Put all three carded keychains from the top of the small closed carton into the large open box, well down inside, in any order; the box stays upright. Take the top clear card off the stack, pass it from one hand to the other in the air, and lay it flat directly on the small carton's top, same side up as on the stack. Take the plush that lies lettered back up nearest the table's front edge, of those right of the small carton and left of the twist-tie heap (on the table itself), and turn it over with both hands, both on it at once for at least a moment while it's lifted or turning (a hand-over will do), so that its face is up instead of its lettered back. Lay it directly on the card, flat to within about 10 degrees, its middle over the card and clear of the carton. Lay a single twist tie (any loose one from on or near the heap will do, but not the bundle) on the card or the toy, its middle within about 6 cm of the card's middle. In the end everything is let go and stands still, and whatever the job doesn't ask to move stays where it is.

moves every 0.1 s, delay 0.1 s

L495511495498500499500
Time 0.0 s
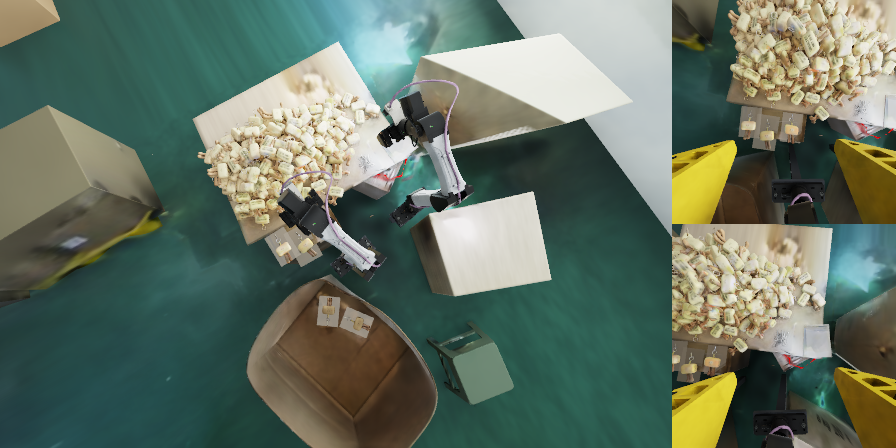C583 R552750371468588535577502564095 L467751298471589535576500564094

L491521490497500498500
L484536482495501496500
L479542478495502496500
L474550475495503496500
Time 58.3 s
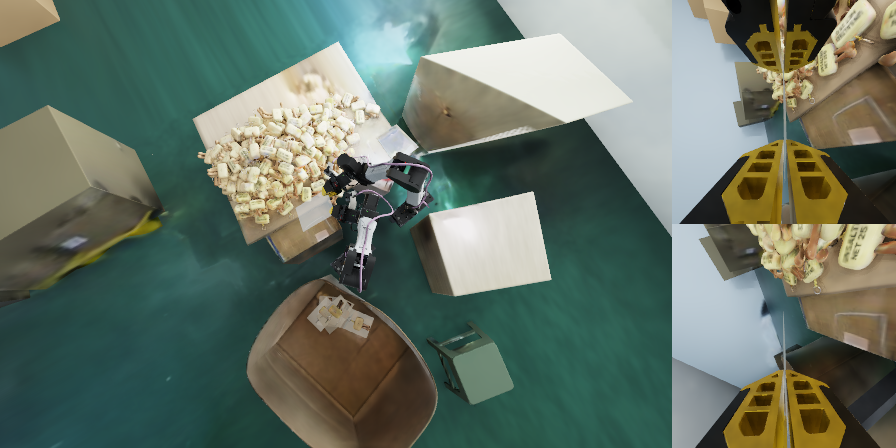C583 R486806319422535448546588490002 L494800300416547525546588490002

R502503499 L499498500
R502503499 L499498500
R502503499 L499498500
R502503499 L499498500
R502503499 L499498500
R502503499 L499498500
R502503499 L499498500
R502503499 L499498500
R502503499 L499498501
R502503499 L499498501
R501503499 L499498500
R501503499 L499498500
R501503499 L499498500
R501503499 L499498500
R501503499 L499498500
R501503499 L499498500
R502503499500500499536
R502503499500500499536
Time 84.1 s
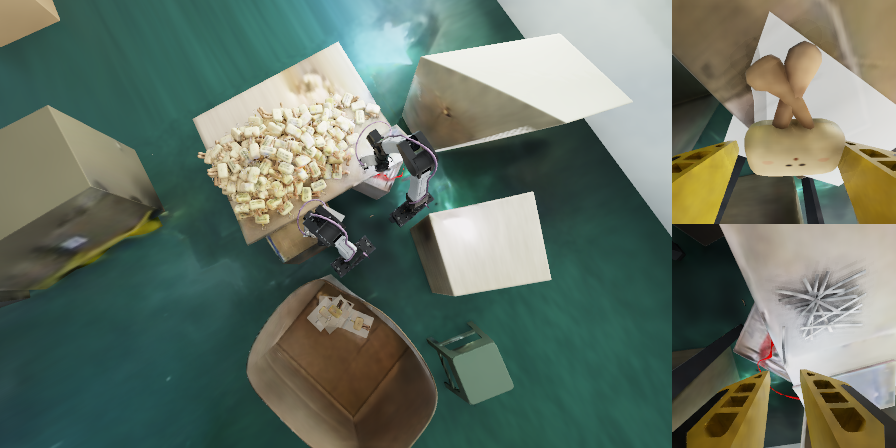C583 R554843365502600495479505598029 L488858282501600500496500600090

hold
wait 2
R501505500 L500492501
R501511500 L500484501
R502517500 L495472498501499501500
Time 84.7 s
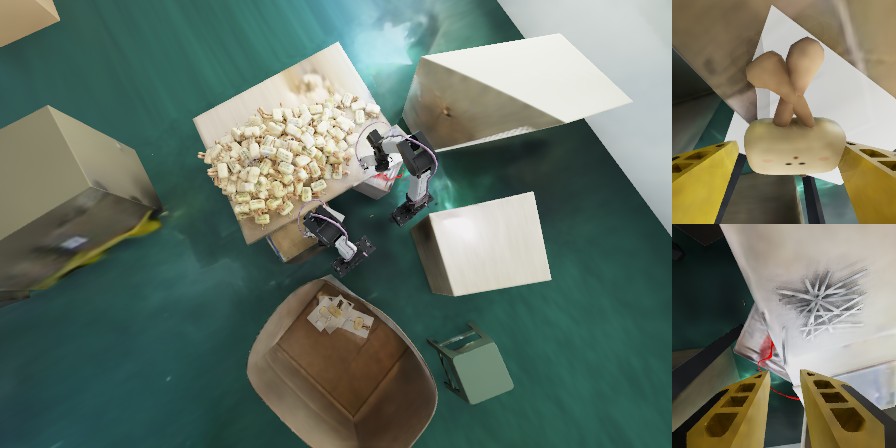C583 R554844365502600495479506598029 L489858281502600498496502600090

R501520501500501501500 L491463495501498502500
R500522503501501501495 L485456484500497502505
R499523505502501502495 L481452474498496502505
R498522505502501502500 L473450464497495503500
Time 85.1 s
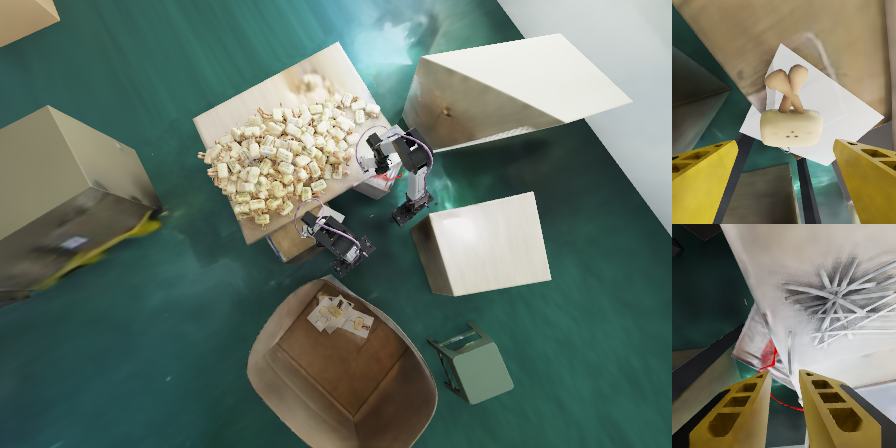C583 R556851363503600493479508597025 L485846280498600501492499600093

R498519506502501502500 L468448459497495504500
R497514506502501502500 L464448453497495505500
R497511506502501502500 L463448451497496505500
R497508506502501502500 L466452456497498505500
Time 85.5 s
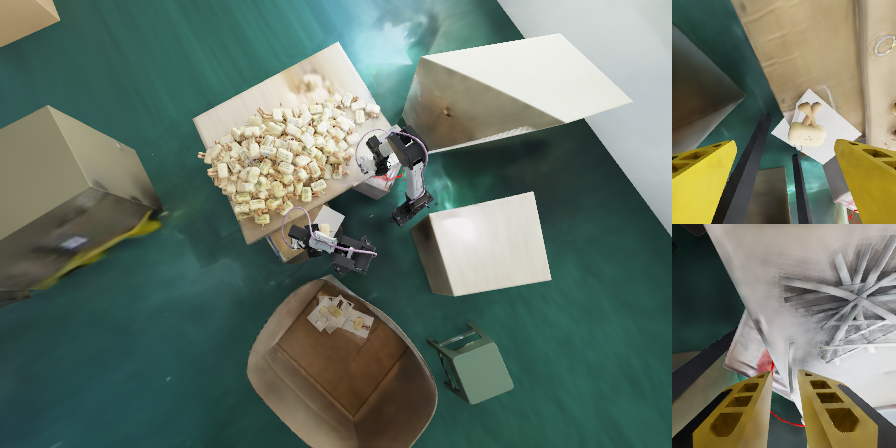C583 R556857363503600493479508598024 L473831267492600499479499598094

R498507505 L468455461497499505500
R498504504 L473462469498500505500
R499503503 L476467474499500505500
R499503503 L483477484499501504500
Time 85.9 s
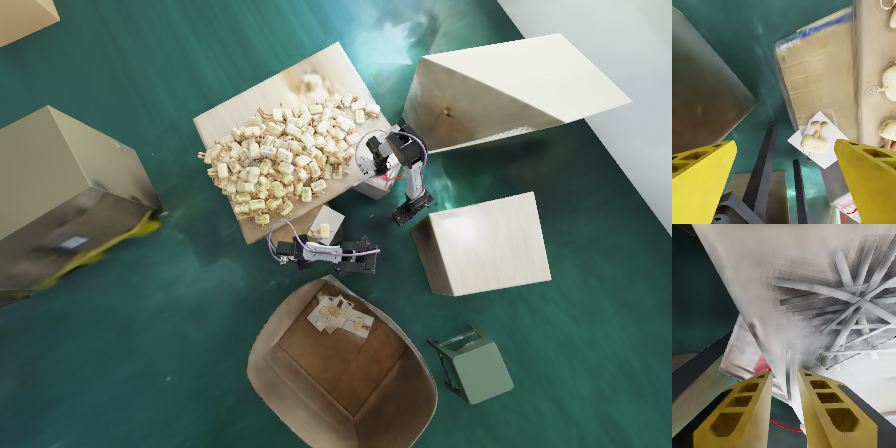C583 R556858363503600493479507598024 L464819254488599496472501596094

R499503502 L489485492500502504500
R500503502501501501493 L492490498500503503500
R500502502501501501493 L492492499501502504500
R500502501500501501488 L490491499501501505500
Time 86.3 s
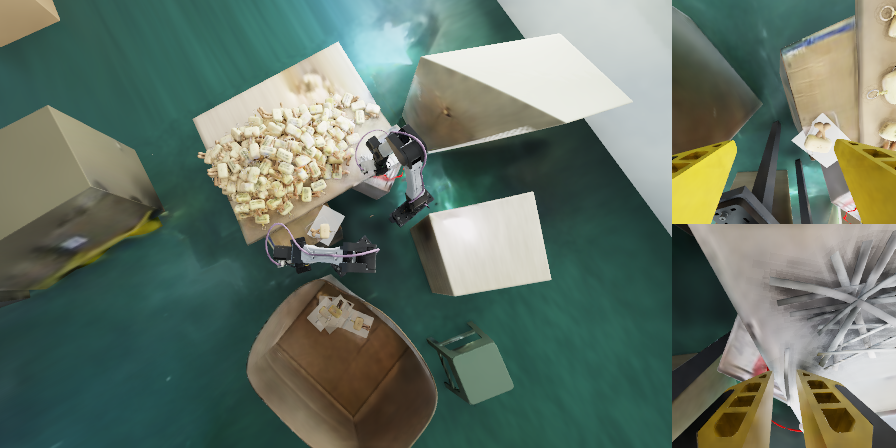C583 R555858364502600494480506598019 L463816252489599495473502596094

R499502500500501501490 L489491499501501505500
R500502498499500501492 L489491499501501505500
R501502495498500500495 L491493500501501504500
R501502494 L495496501501500503500
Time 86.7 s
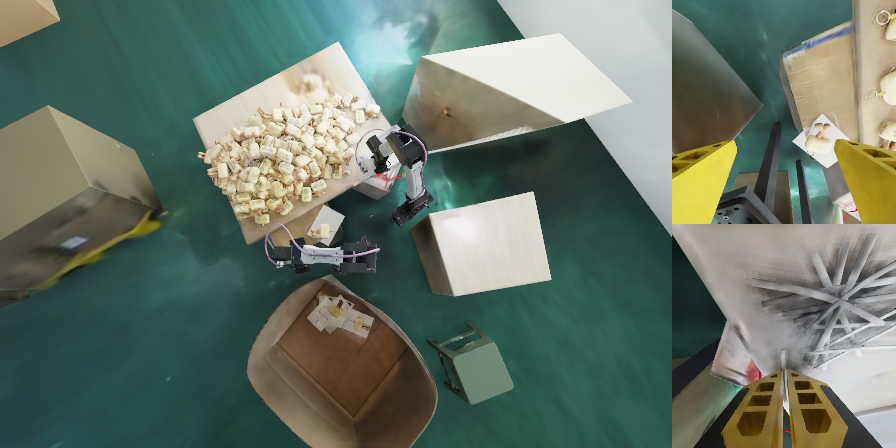C583 R555859366501600497481503598003 L461815251487599495474502596094

R501502494 L497499502
R501502494 L498500502
R501502494 L498500501
R501502494
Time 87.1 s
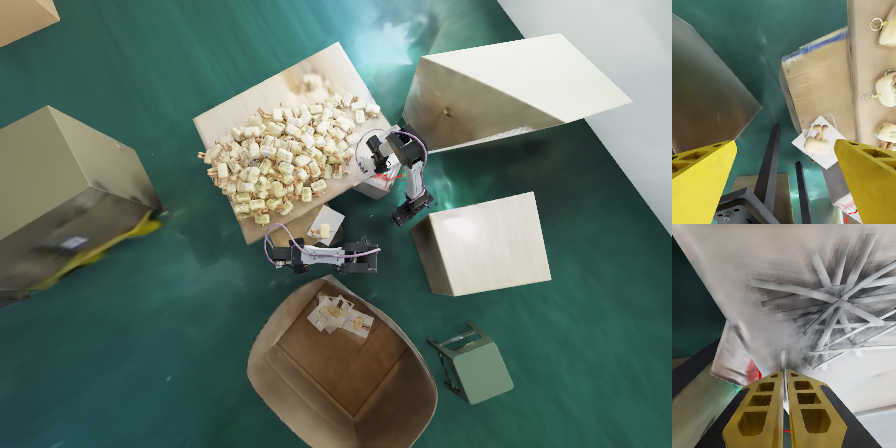C583 R555859366501600497481503598003 L461814251486599496474501597094

R501502494
R501502494
R501502494
R501502494
R501502494
R501502494
R501502494
R501502494
R501502494
R501502494
R501502494
R501495494
R501488494
R499474493
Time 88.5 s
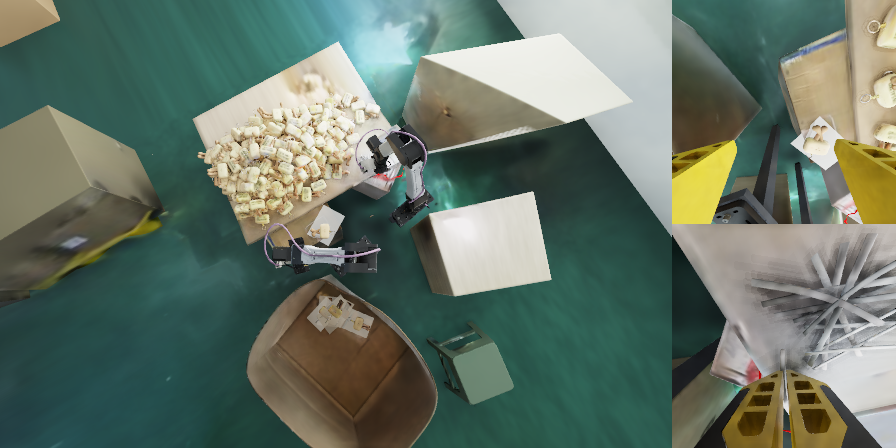C583 R555859366501600497481503598003 L460814251485599496474500597094

R497461493
R485453491501504501499
R475454486502507501499
R462467470501512500499
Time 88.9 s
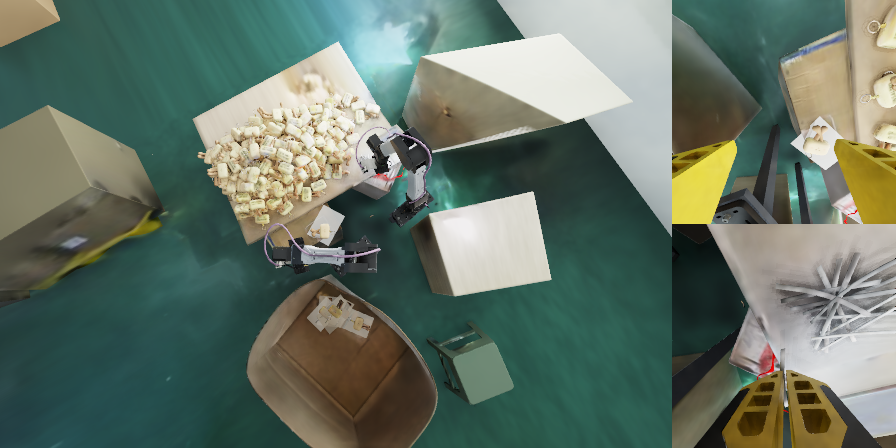C583 R554851362502600494482506598003 L460814251485599496474500597094

R455478458501516500499
R448486453502521500499
R445488452503525501499
R441489453504528502499
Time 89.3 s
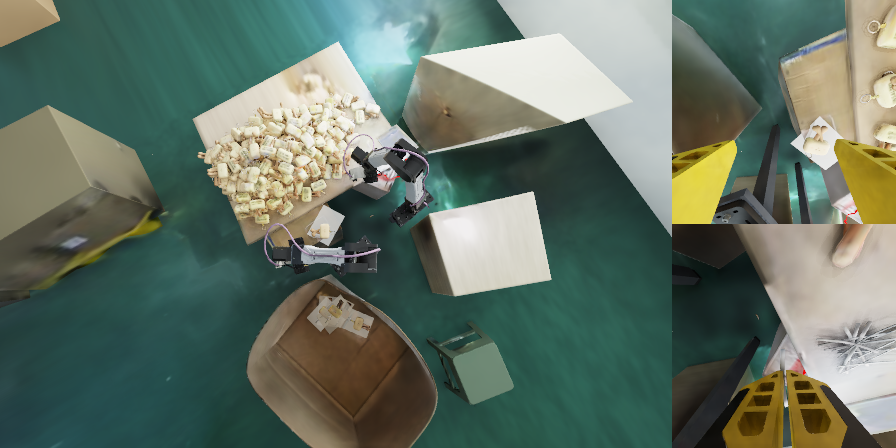C583 R542847350504600494488507599003 L460814251485599496474500597094

R436490455504530503499
R433492454504531503499
R434494452503531503499
R435493450503531502499
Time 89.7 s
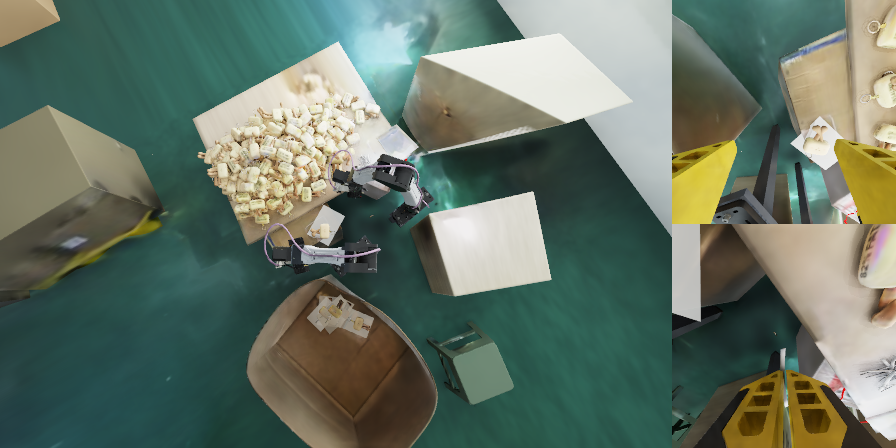C583 R521847330503600496510504599003 L460814251485599496474500597094

R435492449503531502499
R439495452503530502499
R444497455503528501499
R458506464503523500499
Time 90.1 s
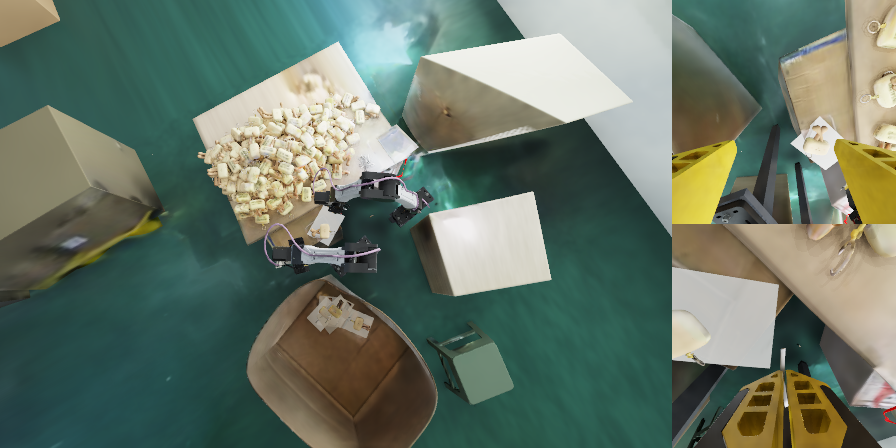C583 R501848311501600497533502594003 L460814251485599496474500597094

R466512470503518500499
R479517481503513501499
R484518488502508502499
R486514494502505503499
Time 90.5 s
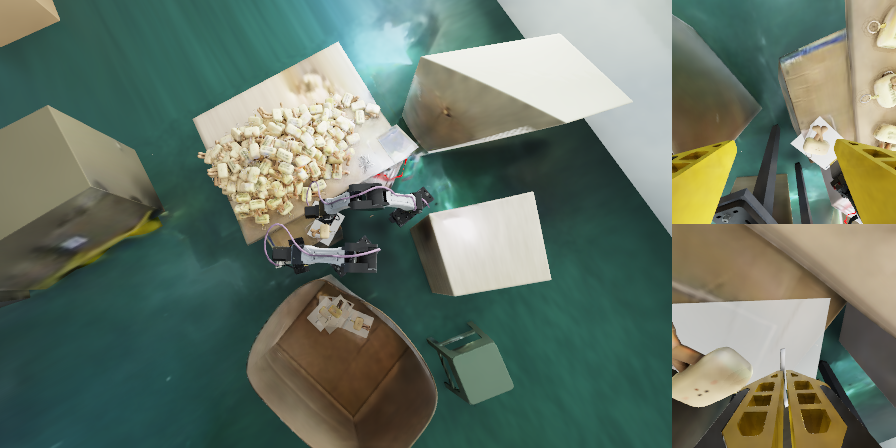C583 R494856301505600498547500588003 L460814251485599496474500597094

R481510497502503505499
R478503498502502507499
R480502498502500507499
R480501499502500507499
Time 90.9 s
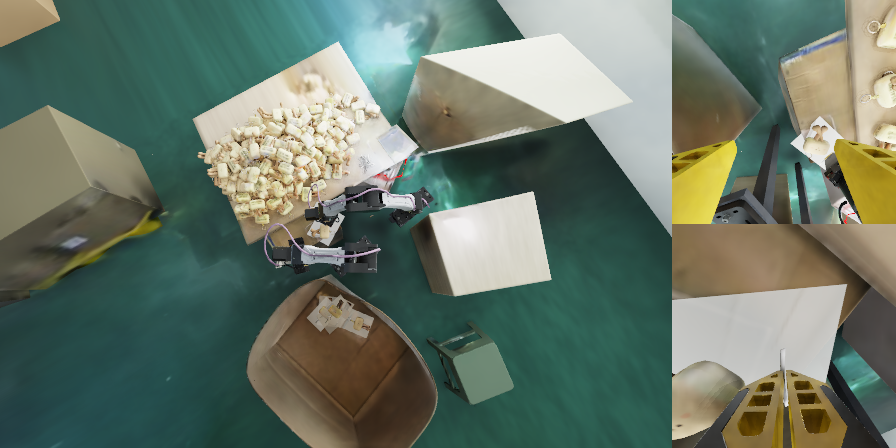C583 R495861300508600498550498586003 L460814251485599496474500597094

R480501499502499507499
R480501499502499508514
R480501499502499508510
R481500499502499507506
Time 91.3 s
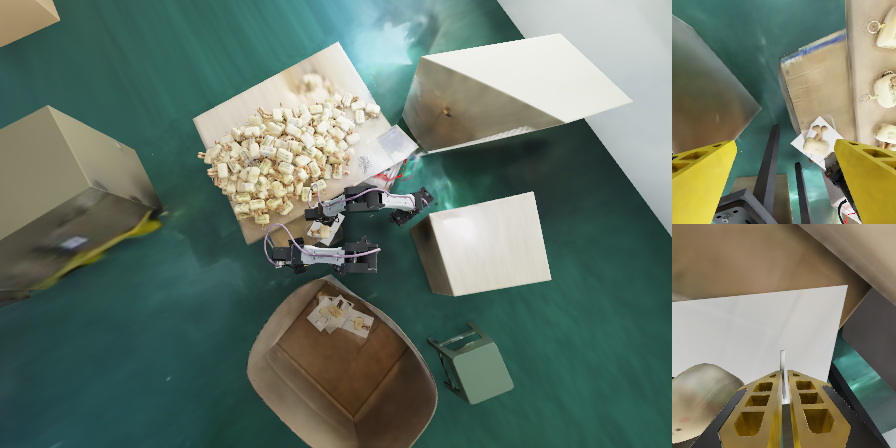C583 R495861300509600499551496586009 L460814251485599496474500597094

R479500496500499508500
R479500496500499508500
R480500497500499508500
R480500497500499508500
R480500497500499508500
R480500497500499508500
R480500497500499508500
R480500497500499508500
R480500497500499508500
R480500497500499508500
R480500497500499508500
R480500497500499508500
R480500497500499508500
R480500497500499508500
R480500497500499508500
R480500497500499508500
R480500497500499508500
R481493497500499508500
R481486498500499508500
R486475501501500509500
R491463505501502509500
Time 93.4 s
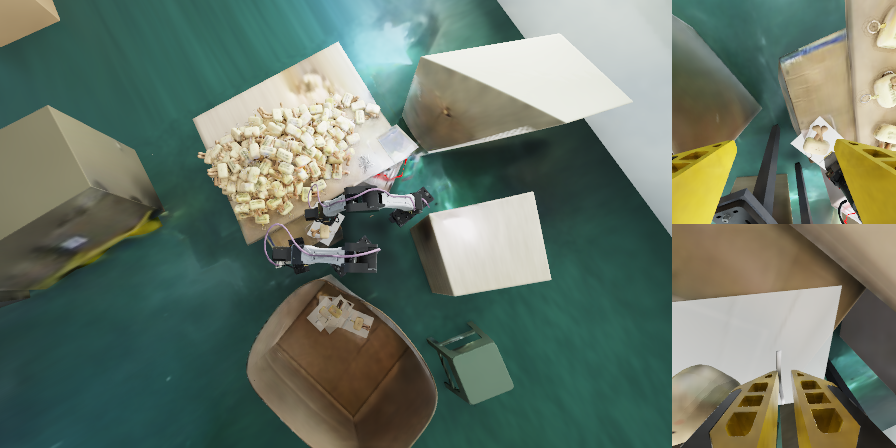C583 R496861301509600500550496586012 L460814251485599496474500597094

R501449512502505510507
R509436519503507510507
R519430527505511511511
R526431535507514511507
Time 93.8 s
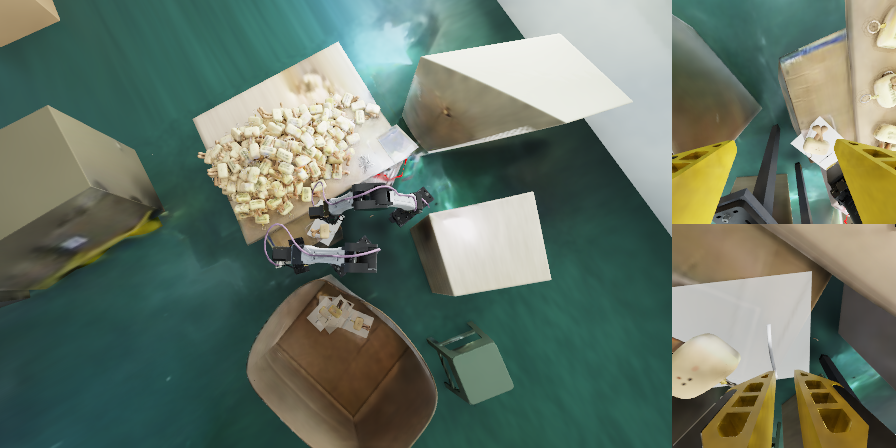C583 R500851302504600499553499585020 L460814251485599496474500597094

R535434541508516510511
R539437543509516510507
R538443540509515508509
R536448537509514507506
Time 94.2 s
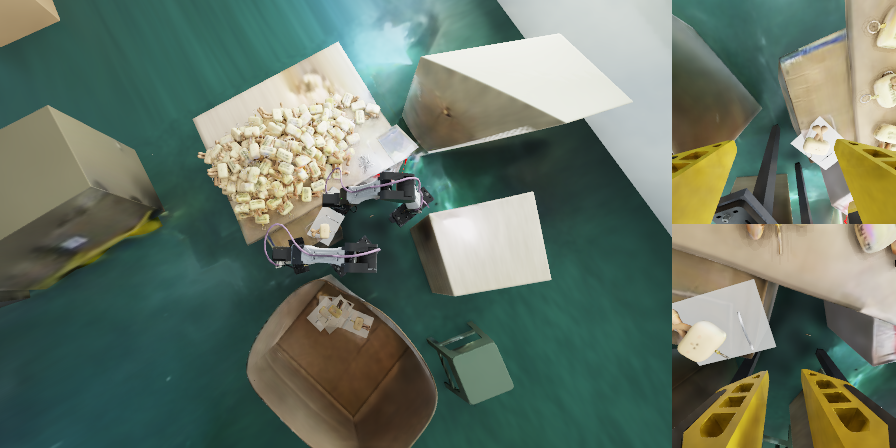C583 R512833313495600503566501575033 L460814251485599496474500597094

R530457531508512505507
R529464527508510504500
R520475519506507502500
R513483513505504501500
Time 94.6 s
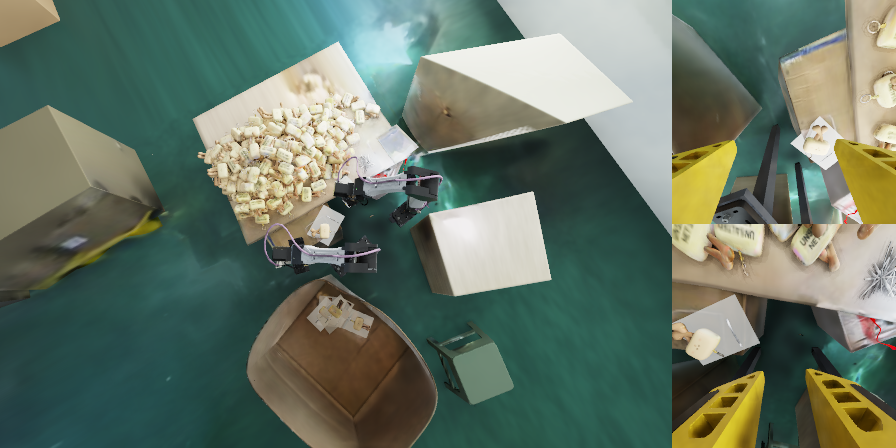C583 R521822320491599508574502567040 L460814251485599496474500597094

R506488509505502501500
R504490508505501501500
R503490508504501502500
R503490508504501502500
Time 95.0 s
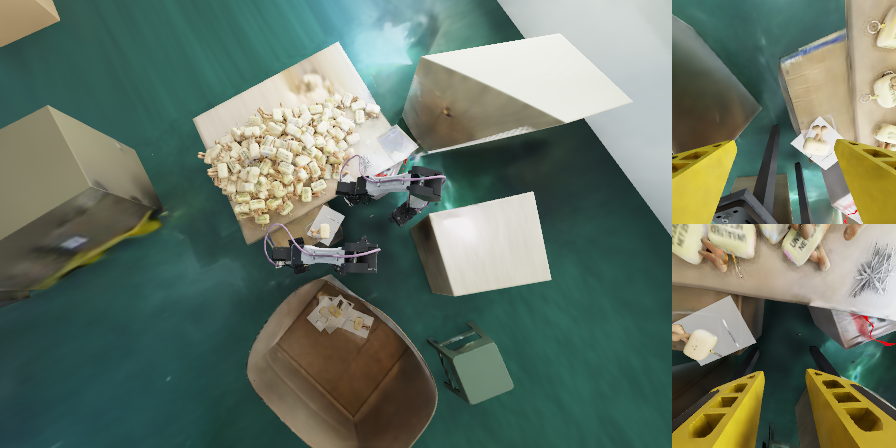C583 R522821321491599509575501566040 L460814251485599496474500597094

R502490507504501502500
R501493505503501501500
R501497503
hold
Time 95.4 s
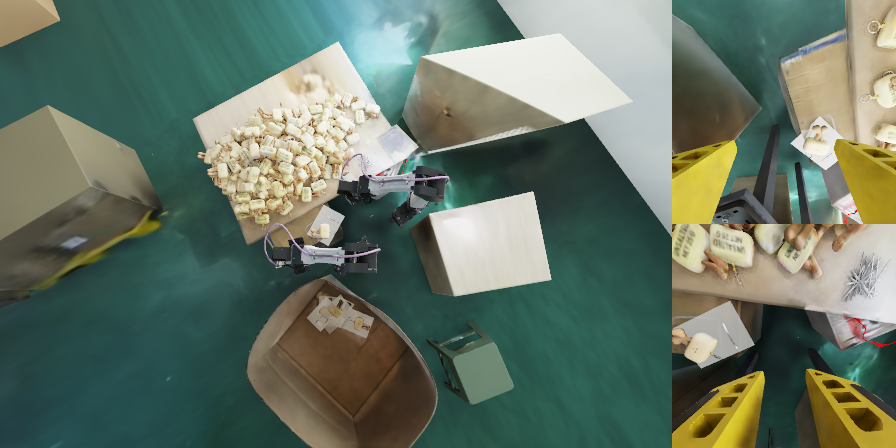C583 R523819323490599512576500565040 L460814251485599496474500597094

hold
hold
hold
hold
R498499499
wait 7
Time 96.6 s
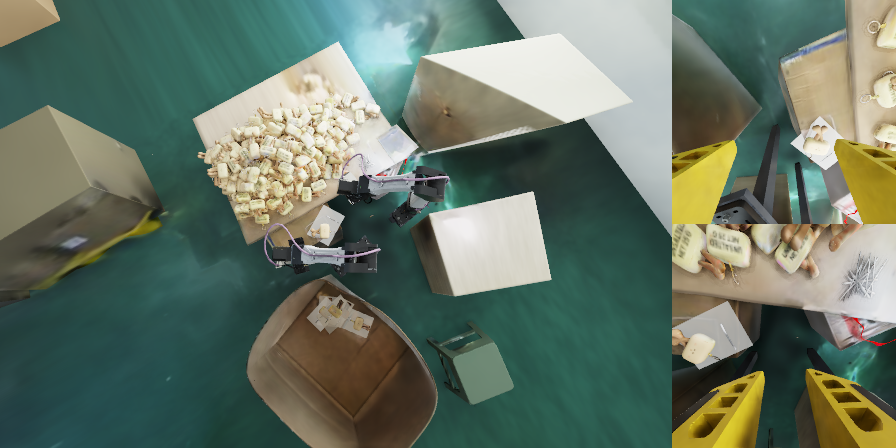C583 R524819323491599513576499565040 L460814251485599496474500597094

hold
hold
hold
hold
hold
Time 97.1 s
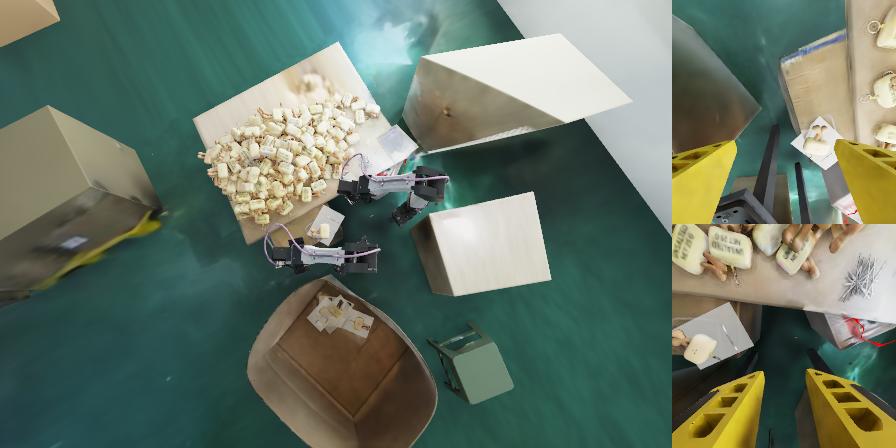C583 R523819323490599513576499565040 L460814251485599496474500597094

hold
hold
